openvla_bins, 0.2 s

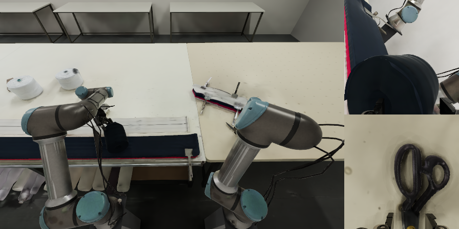R 499 127 1114, 0 66 75, -86 39 -34, 46. L -431 105 1009, 60 75 -26, -31 -7 -95, 77. Camera 940, 0 -66 -75

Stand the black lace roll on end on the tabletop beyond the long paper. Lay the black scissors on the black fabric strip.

128 127 127 129 128 128 17 128 128 127 128 127 127 109
